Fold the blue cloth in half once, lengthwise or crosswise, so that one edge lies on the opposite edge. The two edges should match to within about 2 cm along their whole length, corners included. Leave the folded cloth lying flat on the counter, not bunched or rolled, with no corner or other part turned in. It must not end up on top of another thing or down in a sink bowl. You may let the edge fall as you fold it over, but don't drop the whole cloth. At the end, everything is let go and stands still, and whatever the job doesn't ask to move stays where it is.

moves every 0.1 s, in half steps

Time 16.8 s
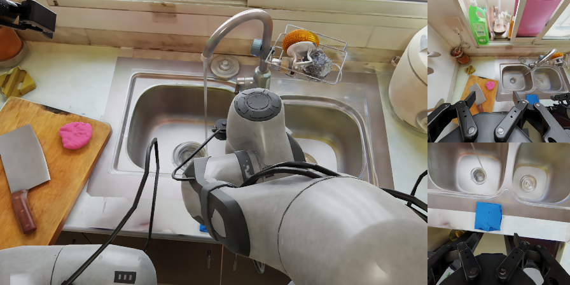C560 R517713333500600502600500503089e544576242 L426622367507588547599498489089e443594220

R505496489
R501494494
R500494496
R498494498
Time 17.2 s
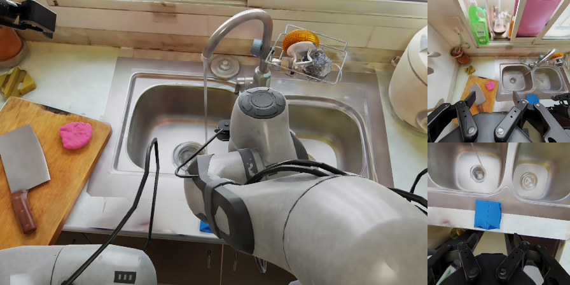C560 R517713332499600500600501503089e545576241 L426622367507588547599498489089e443594220

R498496500
hold
hold
hold
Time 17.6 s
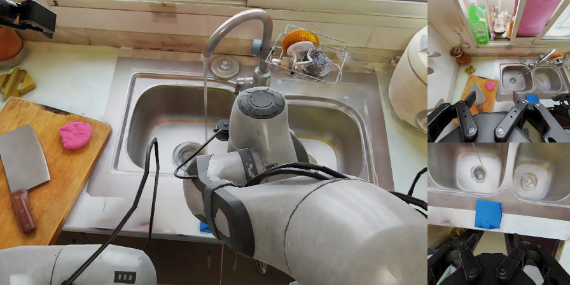C560 R517712332499600500600501503089e545576241 L426622367507588547599498489089e443594220

hold
hold
hold
hold
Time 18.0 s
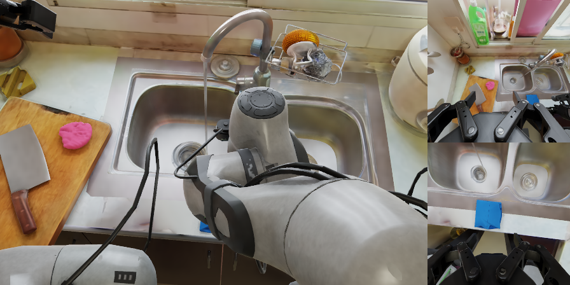C560 R517712332499600500600501503089e545576241 L426622367507588547599498489089e443594220

hold
hold
hold
hold
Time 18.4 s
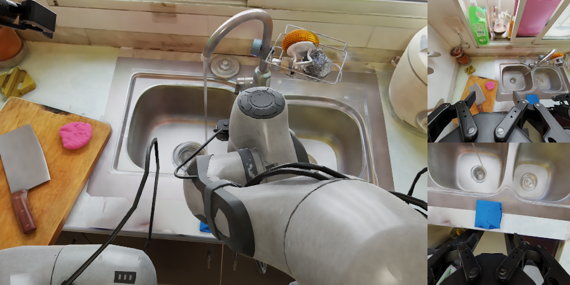C560 R517712332499600500600501503089e545576241 L426622367507588547599498489089e443594220

hold
hold
hold
hold
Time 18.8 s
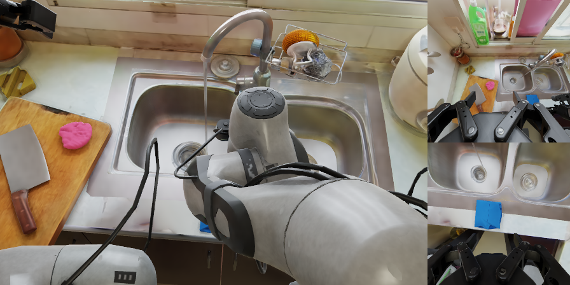C560 R517712332500600500600500503089e545576241 L426622367507588547599498489089e443594220

done
